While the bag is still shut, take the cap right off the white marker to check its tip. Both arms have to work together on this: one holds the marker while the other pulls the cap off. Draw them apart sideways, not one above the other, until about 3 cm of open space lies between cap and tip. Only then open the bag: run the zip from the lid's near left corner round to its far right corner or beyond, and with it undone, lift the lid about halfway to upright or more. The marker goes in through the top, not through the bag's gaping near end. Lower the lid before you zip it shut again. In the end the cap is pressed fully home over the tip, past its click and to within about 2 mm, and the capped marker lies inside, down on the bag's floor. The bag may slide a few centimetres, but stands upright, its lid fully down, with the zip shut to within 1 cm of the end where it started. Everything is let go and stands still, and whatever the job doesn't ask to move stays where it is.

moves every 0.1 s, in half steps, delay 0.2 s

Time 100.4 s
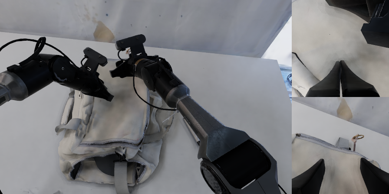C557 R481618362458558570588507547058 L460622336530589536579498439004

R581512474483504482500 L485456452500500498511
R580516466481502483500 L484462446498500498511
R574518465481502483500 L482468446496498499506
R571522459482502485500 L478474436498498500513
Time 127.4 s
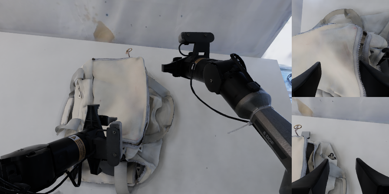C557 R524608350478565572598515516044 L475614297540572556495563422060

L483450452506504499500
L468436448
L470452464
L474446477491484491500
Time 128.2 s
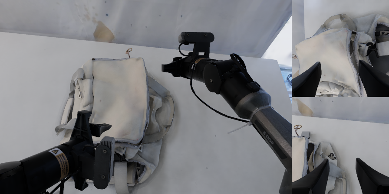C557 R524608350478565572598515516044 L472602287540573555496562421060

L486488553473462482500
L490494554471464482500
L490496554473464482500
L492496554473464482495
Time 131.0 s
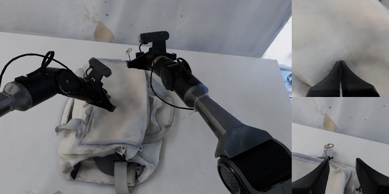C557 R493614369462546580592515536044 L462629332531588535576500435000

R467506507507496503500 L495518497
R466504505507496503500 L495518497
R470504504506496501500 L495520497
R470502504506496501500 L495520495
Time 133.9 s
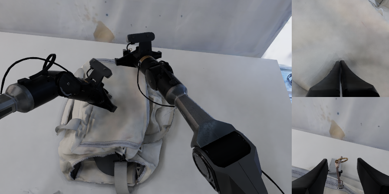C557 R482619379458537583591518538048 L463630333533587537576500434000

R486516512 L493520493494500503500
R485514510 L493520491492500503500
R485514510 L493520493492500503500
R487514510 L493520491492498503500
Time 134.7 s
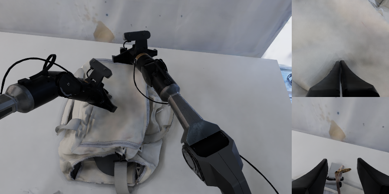C557 R479622384458538582591518538048 L463631333533587538576500435000

R493508495498500500460 L493520491492498503500
R493508495498500500466 L493520491492498503500
R493506497498498500478 L493520491492500503500
R493506495500498498478 L493520491492500503500
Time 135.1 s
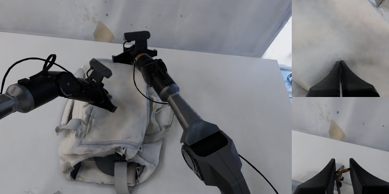C557 R479622384458538582591518538023 L463631333533587538576500435000

R493506495500498498478 L493520491492500503500
R493508495 L493520491492498503500
R493506497 L493520493492498503500
R493506497 L493520491492500503500
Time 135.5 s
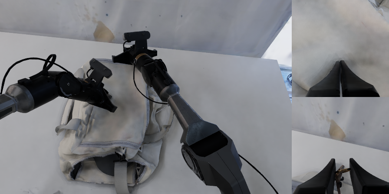C557 R479622384458538582591518538023 L463631333533587538576500435000

R493506495 L493520491492500503500
R493506495 L493520491494500503500
R493508495 L493520491492498503500
R493506495 L493520491492498503500
R493506495 L493520493492500503500
R493506495 L493520491492500503500
R493506495 L493520491492500503500
R493506495 L493520491492498503500
R493506497 L493520491492498503500
R495506497 L493520493492500503500
R495506497 L493520491492500503500
R497506496 L493520491494500503500
R497506496 L493520491492498503500
R497506496 L493520491492500503500
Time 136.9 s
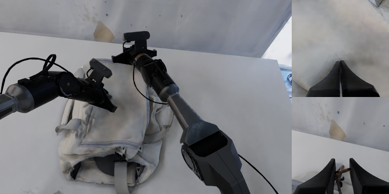C557 R479622383458538582591518538023 L463631333533587538576500435000

R498504498 L493520491492500503500
R496500499 L493520493492500503500
L493520493492498503500
L493520491492500503500
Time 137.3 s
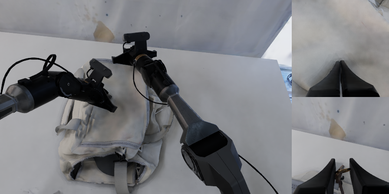C557 R479623383458538582591518538023 L463631333533587538576500435000

L493520491492500503500
L493520491492500503500
L493520491492500503500
L493520491492500503500
L491520491492500503500
L491520491492498503500
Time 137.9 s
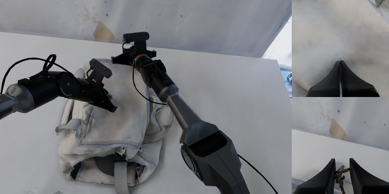C557 R478623383457538582590518538023 L463631333533587538576500435000

R511498504 L493520491492498503500
R522498509 L493520491492498503500
R533502507 L493520491492500503500
R548504507 L493520491492500503500
R564506495488506498490 L493520491492500503500
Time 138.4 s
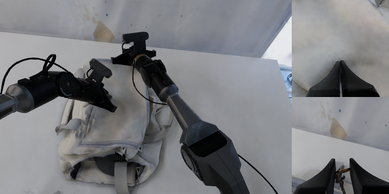C557 R478623383456539581590517540023 L463631333533587538576500435000

R572506479479510493490 L493520491492500503500
R574506465468512487490 L493520491492498503500
R574510455461514483490 L493520491492498503500
R571518449461512482490 L493520491492500503500
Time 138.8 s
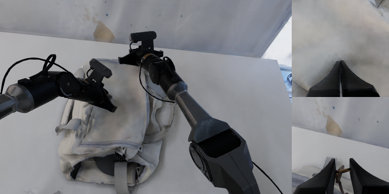C557 R487622380459546579591517537023 L463631333533587538576500435000

R569524445465510483490 L493520493492500503500
R555526445477504483490 L493520491492500503500
R542528443486498486490 L493520491492498503500
R530530441492492485490 L491520491492498503500
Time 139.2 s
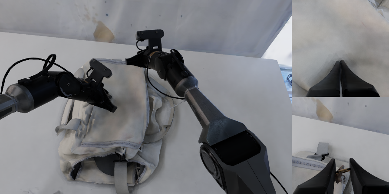C557 R495623372467562571594515530023 L463631333533587538576500435000

R519532439493488483490 L493520491492500503500
R516536433493484481490 L493520491492500503500
R515542425491484481490 L493520491492500503500
R516540415490486485490 L493520491492498503500
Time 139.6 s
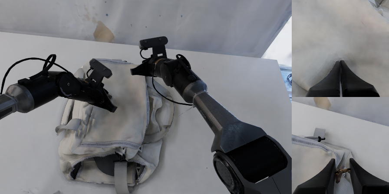C557 R499625363469567568593507535023 L463631333533587537576500435000

R511534409488490490490 L493520491492498503500
R505512437495494497490 L493520491492500503500
R505498439498496500490 L493520491492500503500
R508494430498496500490 L493520491494500503500
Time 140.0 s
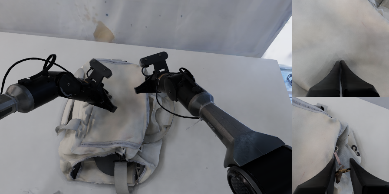C557 R501632349470574561591502542023 L463631333533587537576500435000

R508496442 L493520491492498503500
R505496437496496501490 L491520491492498503500
R504496429496496501490 L493520491492500503500
R504496443 L493520491492500503500
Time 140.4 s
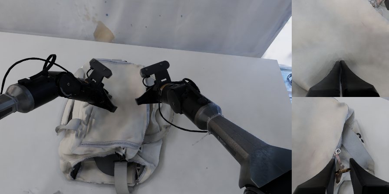C557 R502631339469575559590502544023 L463631333533587538576500435000

R501494437498494500490 L493520491492500503500
R502490429498494500490 L493520491492500503500
R501492441 L491520491492500503500
R499488437500494500490 L491520491492498503500
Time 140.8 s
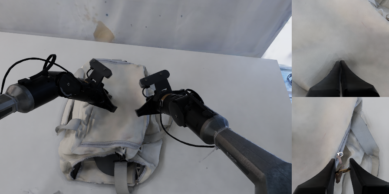C557 R502631328468577555588502547023 L463631333533587538576500435000

R500484429500492500490 L493520491492498503500
R502484443 L493520491492498503500
R500486445502490498490 L493520491492500503500
R500488445504488497490 L493520491492500503500
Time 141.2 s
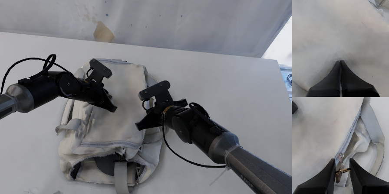C557 R501630318466578553586502552023 L463631333533587538576500435000

R500488445503484495490 L493520491492500503500
R500490460503488495490 L493520491492500503500
R497492468503488495490 L491520491492498503500
R498496470503488495490 L491520491492500503500
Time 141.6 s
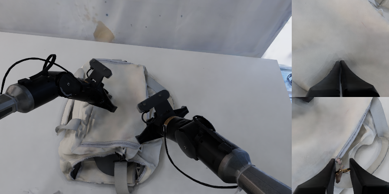C557 R501628310464578551581499558023 L463631333533587538576500435000

R500500470503488495490 L493520491492500503500
R500500472503488495490 L491520491492500503500
R500500476504490497490 L491520491492498503500
R499498478504492497490 L491520491492498503500
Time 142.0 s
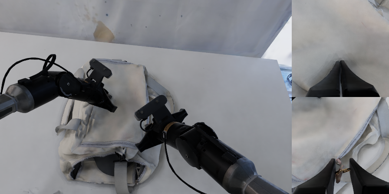C557 R500628306463578550577496564023 L463631333533587537576499435000

R499500480504492497490 L493520491492498503500
R499500482504492497490 L493520491492500503500
R502500488 L491520491492500503500
R503500493 L491520491492500503500
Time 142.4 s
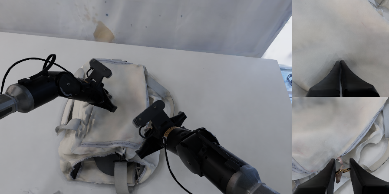C557 R499628303462578549573494568023 L463631333533587537576499435000

R501500496 L493520491492500503500
R501500496 L491520491492500503500
L491520491492500503500
R504500497 L491520491492500503500
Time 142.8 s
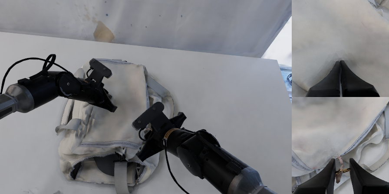C557 R499628302461578549572492569023 L463631333533587537576499435000

R504500497 L491520491492498503500
R504500497 L491520491493498505500
R504500497 L491520491492498503500
R504500497 L493520491492500503500
R504502497 L493520491493500505500
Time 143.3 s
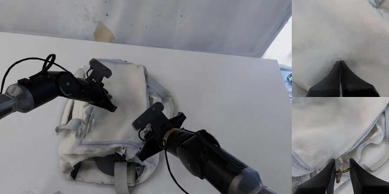C557 R499628302461578549572492569023 L463631333533587537576499435000

R504500497 L491520491493500505500
L493520491492500503500
L493520491492500503500
L493520491493500505500
L491520491493500505500
L493520491492500503500
L493520491492500503500
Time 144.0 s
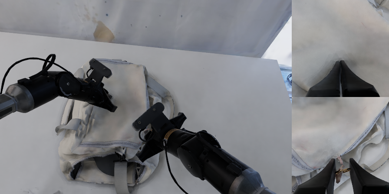C557 R499628302461578549572492569023 L463631333533587537576499435000

L493520491493500505500
L491520491493500505500
R495504477503488495490 L493520491492500503500
R487508451507474491490 L493520491492500503500
R477502437510464486490 L493520491493500505500
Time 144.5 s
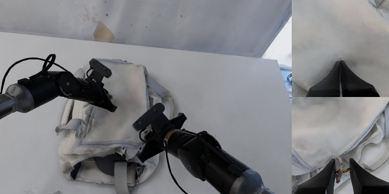C557 R500628301461578549572492569023 L463631333533587537576499435000

R470496434512458486490 L491520491493500505500
R461484443512458488490 L493520491492500503500
R456478450510460486490 L493520491492500503500
R450474465510462488490 L493520491493500505500
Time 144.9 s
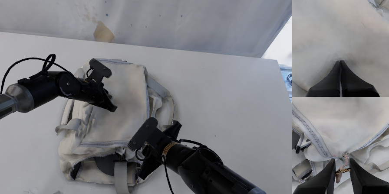C557 R495627291456577546555483582023 L463631333533587537576499435000

R446470476510464488490 L491520491493500505500
R440462493514464488490 L493520491492500503500
R437462501516464487490 L493520491492500503500
R432474506520460485490 L493520491493500505500
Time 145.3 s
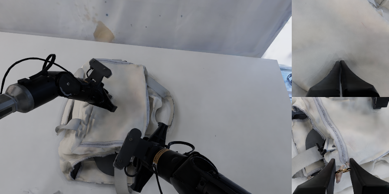C557 R487622287451577542537475589023 L463631333533587537576499435000

R426480505522458485490 L491520491493500505500
R419492500524456486490 L493520491492500503500
R414500494525456488490 L493520491492500503500
R410504493525456488490 L493520491492500503500
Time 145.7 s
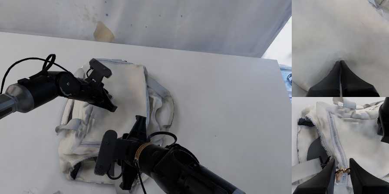C557 R476618288448576539515463592023 L463631333533587537576499435000

R407498498527458490490 L491520491493500505500
R405496502523462493490 L491520491493500505500
R406494504521468495490 L491520491493500505500
R412496505516474498490 L493520491492500503500
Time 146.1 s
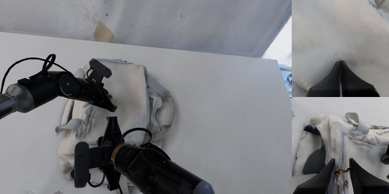C557 R462619287444575536492452587023 L463631333533587537576499435000

R418498504512480498490 L493520491492500503500
R426500503508486499490 L493520491493500505500
R432500502504488499490 L491520491493500505500
R435502499502492500490 L493520491492500503500
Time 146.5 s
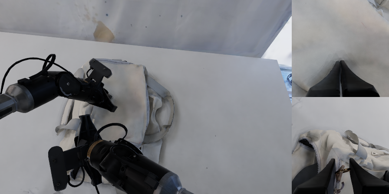C557 R449619288440572534481445582023 L463631333533587537576499435000

R435502499500492500490 L493520491492500503500
R453502497 L493520491493500505500
R475504498 L491520491493500505500
R490502498500498498527 L493520491492500503500
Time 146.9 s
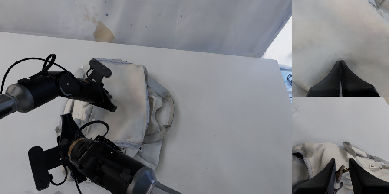C557 R440620288438572533478445580023 L463631333533587537576499435000

R490496498502498500527 L493520491492500503500
R490496498502498500522 L493520491492500503500
R493502497 L491520491493500505500
R496502499 L491520491493500505500
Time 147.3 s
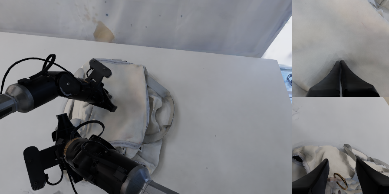C557 R439619288438572532477445580048 L463631333533587537576499435000

R496502501 L491520491492500503500
R496502501 L493520491492500503500
R511486492498500498518 L493506493493500505500
R524472484498500498518 L493490495493500505500
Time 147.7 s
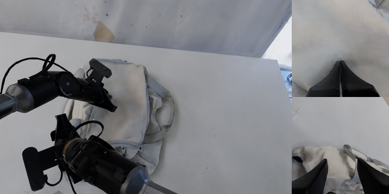C557 R439619288438572532477444580048 L463631333533587537576499435000

R530468481498500498526 L495488495492500503500
R526476484500500498518 L495490495
R520488487497500496509 L495488497
R517496489 L495486497
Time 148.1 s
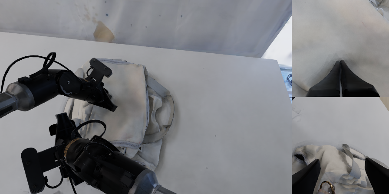C557 R442614286437571533478444580082 L463630333532588536576499435000

R517496489 L495484497
R517494489 L496482499
R515494490 L496482501
R511500492 L496482501
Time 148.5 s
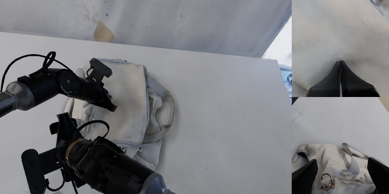C557 R444612285438571533478444580083 L463630333532588534576498435000

R507504495 L496482503
R508508497 L496482503
R506508497 L498482502
R506506497 L498482502
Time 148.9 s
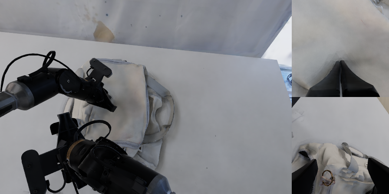C557 R445611284438571532477444580083 L463630332532589534576498435000

R506506497 L498482502
R506506497 L498482502
R504506497 L498482502
R504506497 L498482502
R503506495 L499484504
R503506495 L501486506
R504506497 L501486506
